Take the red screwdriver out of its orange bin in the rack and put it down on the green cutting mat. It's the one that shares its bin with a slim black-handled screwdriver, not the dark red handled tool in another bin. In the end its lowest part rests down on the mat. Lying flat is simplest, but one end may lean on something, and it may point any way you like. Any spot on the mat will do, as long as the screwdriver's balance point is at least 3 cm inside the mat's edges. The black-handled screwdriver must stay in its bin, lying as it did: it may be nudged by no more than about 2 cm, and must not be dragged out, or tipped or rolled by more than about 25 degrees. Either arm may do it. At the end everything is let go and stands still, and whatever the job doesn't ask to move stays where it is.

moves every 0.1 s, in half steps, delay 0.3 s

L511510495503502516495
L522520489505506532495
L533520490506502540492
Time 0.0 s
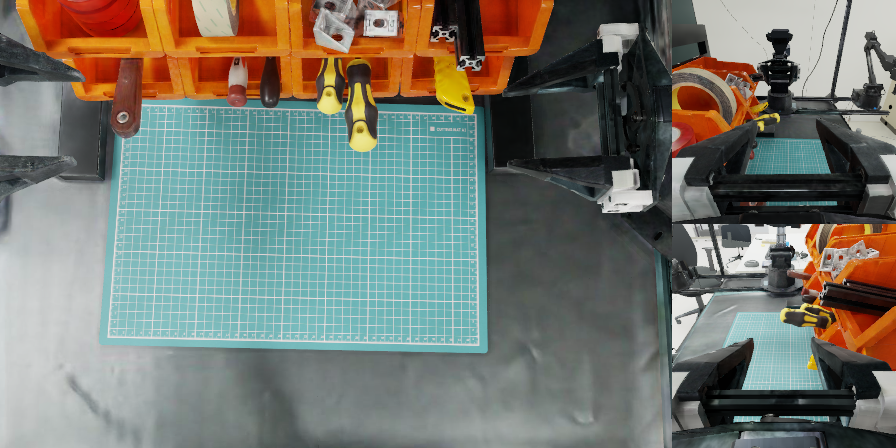C581 R542633289402520497498502600060 L455616289600498500500494400061

L536518493505498543494
L529514493500496535491
L525506499503488524493
L528502502505484524500
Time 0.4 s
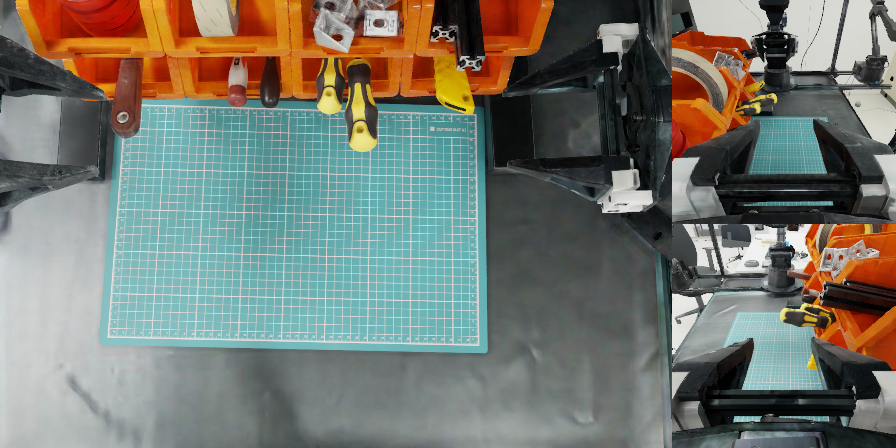C581 R542633289402521497498502600060 L459622288598518498499495400054

L536506508506476527494
L539508511505470530495
L536508514503464524492
L534506515502462520495
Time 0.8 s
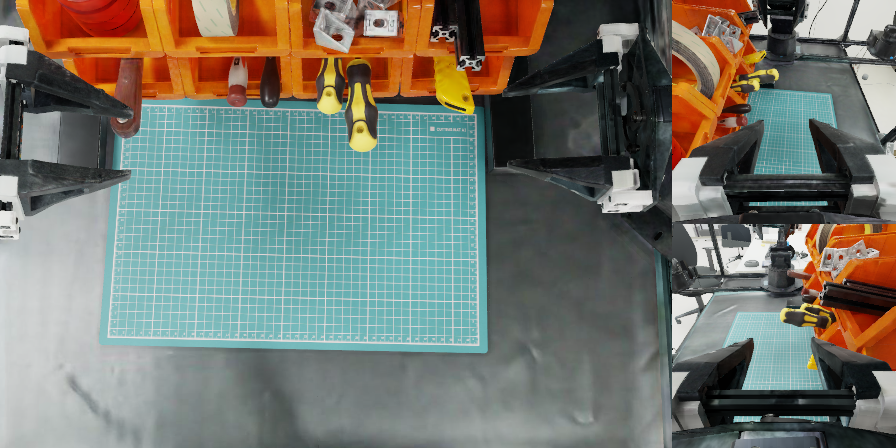C581 R542633289402521497498502600060 L464627288591541506510492401044

L532504515501460516493
L531502518500458515495
L529500518501456510493
L527500519500454508495
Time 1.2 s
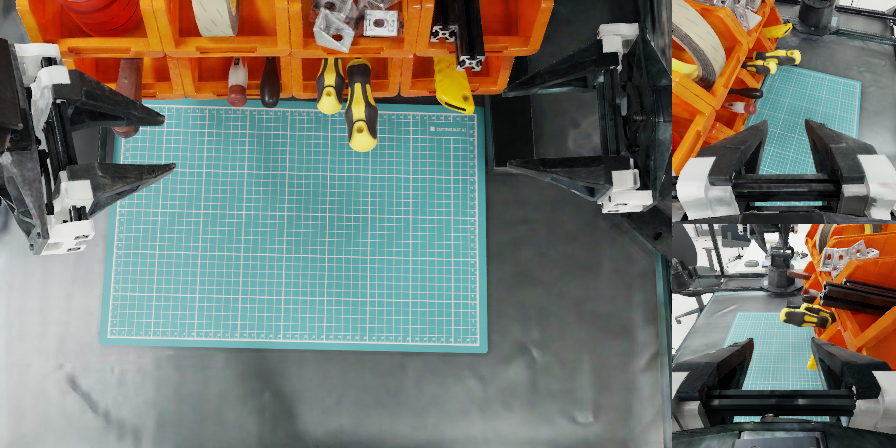C581 R542633289402521497498502600060 L469632289581554522530495405037

L525500520502454506494
L525498520502454506500
L523496520501454504500
L521496521502454501500
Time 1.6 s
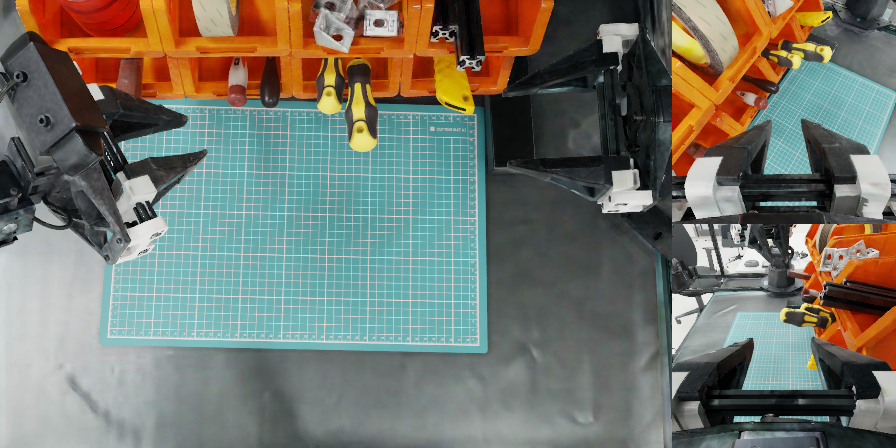C581 R542633289402521497498502600060 L473636292564563544558498418029

L517496522502454499500
L517496522501454498500
L515496523501452496500
L513494521503454495500
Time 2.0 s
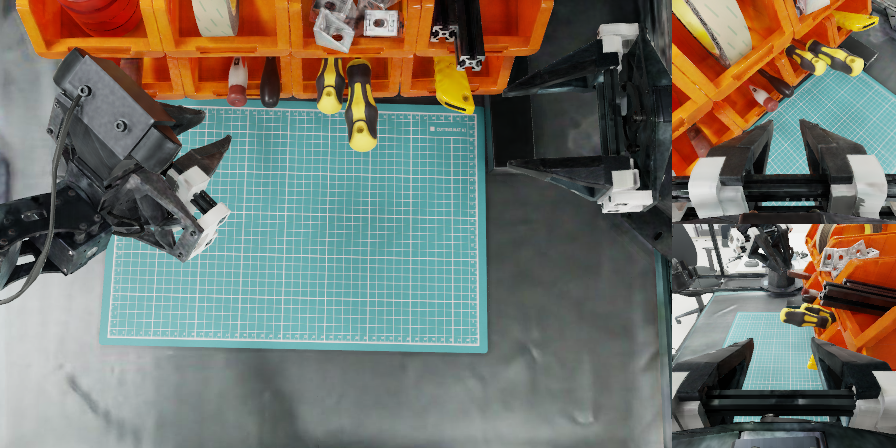C581 R542633289402521497498502600060 L476639294549565559576502435027

L508488520503468495500
L506486521503472495500
L505484524502472493500
L505488524502468493500
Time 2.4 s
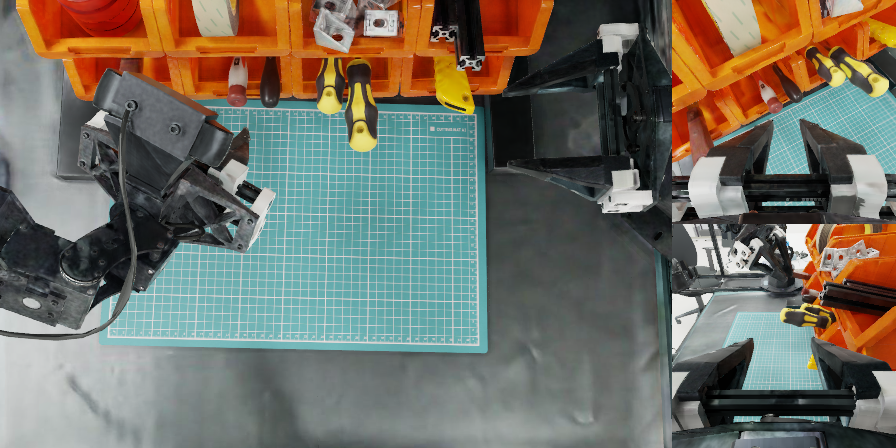C581 R542633289402521497498502600060 L478642296532565569590503456027

L504484522500476494500
L502484520502476493500
L504484520502474491500
L501482518502480493500
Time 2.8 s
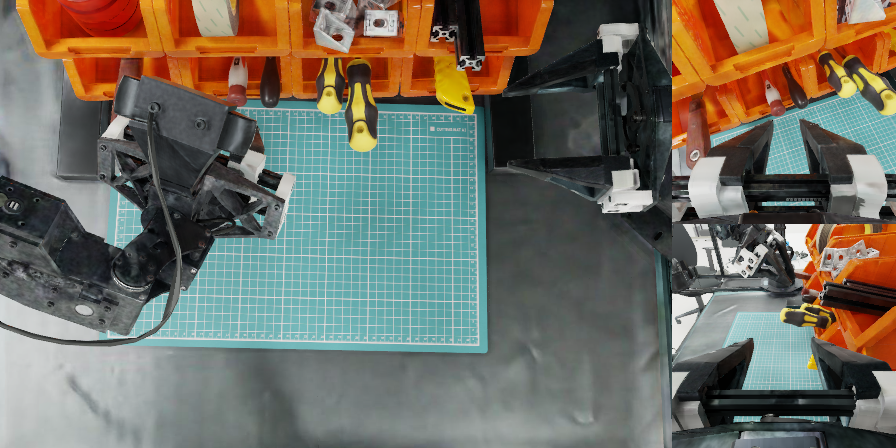C581 R542633289402521497498502600060 L479644297521564574595503470027

L500478515502490493500
L500476513500494494500
L500474513502496493500
L498476513502496493500
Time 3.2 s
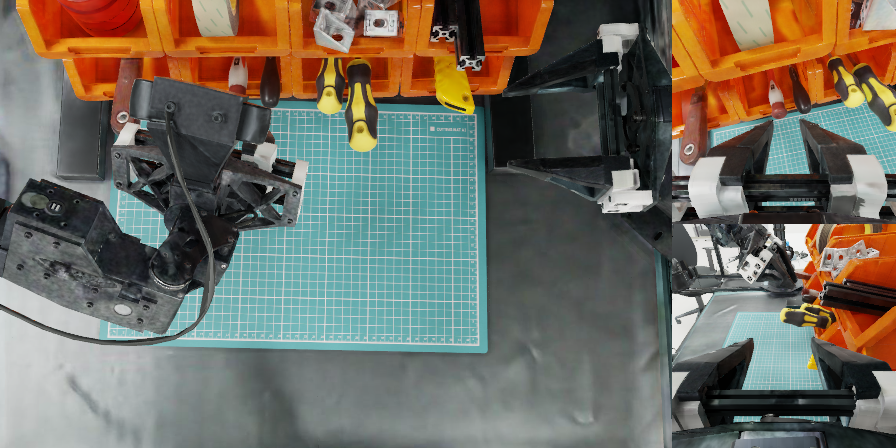C581 R542633289402521497498502600060 L479645298513564576598503481027

L500476513502496493500
L500476513502496493500
L499476511502496493500
L498476513502496493500
L500476513502496493500
L499476511502498493500
L500476513503496495500
L500476513502496493500
L492482523502492493500
L487490531502486493500
L485498540503482495500
L486502544501480498500
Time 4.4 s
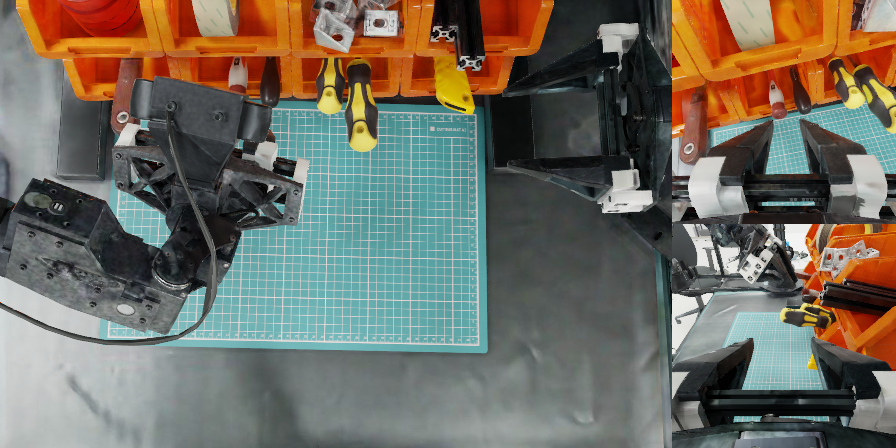C581 R542633289402521497498502600060 L479645298512564576598502482027

L488498535501486498500
L491494532503486497500
L492494528503488495500
L494494527503488495500
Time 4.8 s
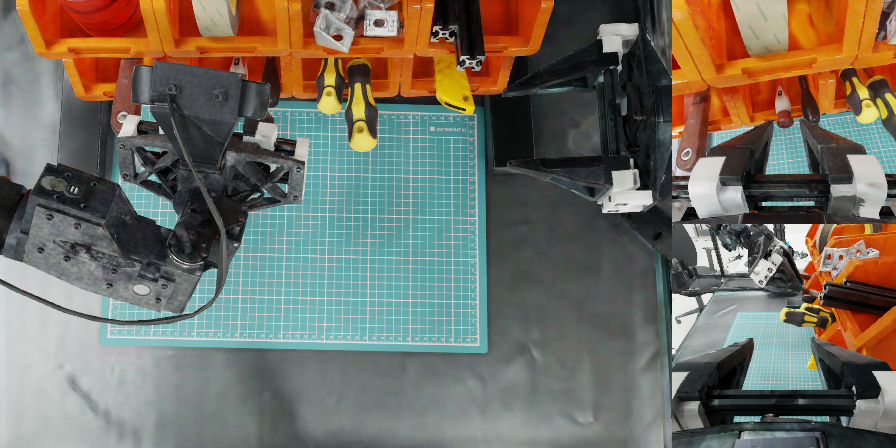C581 R542633289402521497498502600060 L478647303507564577599502490027

L494492527503490495500
L493492525503490497500
L495492525501490498500
L495492525501490496500
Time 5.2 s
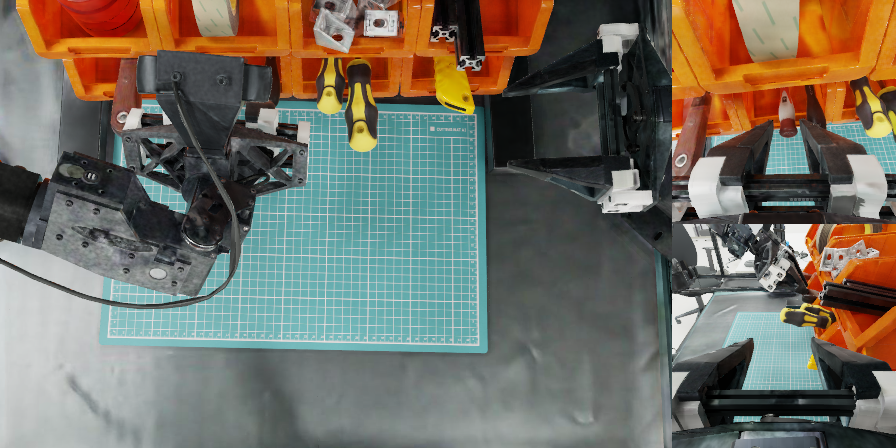C581 R542633289402521497498502600060 L477649305503564577600502495027

L494488523503490495500
L496482516502494493500
L499480511503496495500
L497480511503496495500
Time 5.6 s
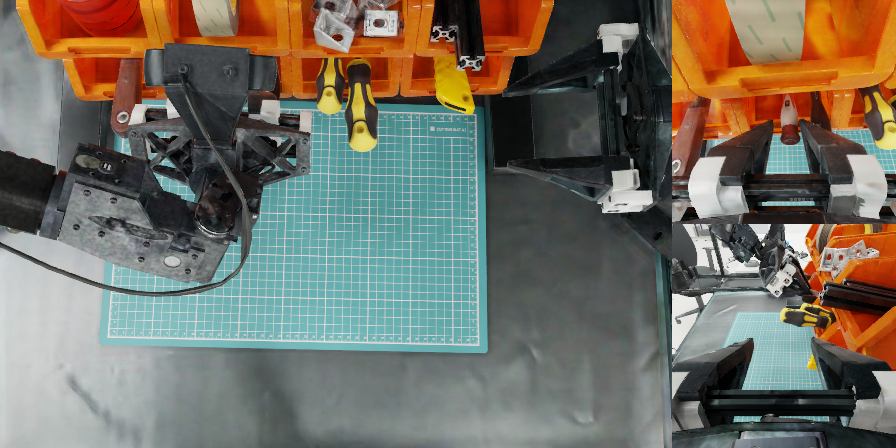C581 R542633289402521497498502600060 L477651308499564577600503499027

L497480511503496495500
L497476511502496493500
L497478511503496495500
L497476511503496495500
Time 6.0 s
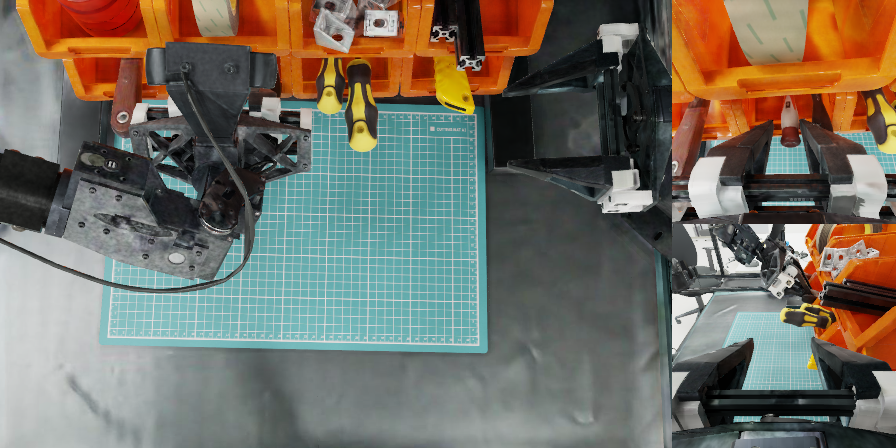C581 R542633289402521497498502600060 L477652308498564577600503500027

L497478511503496495500
L499476511502496493500
L499476511502496493500
L498476509502498493500
L499476511502498493500
L499478511503496495500
L498476509502496493500
L498476509502496493500
L497476511502496493500
L497476511502498493500
L497476509502498493474
L498476509503496495474
L497476509503496495485
L496476507503496495485
L498476507502498493485
L498476509502498493490
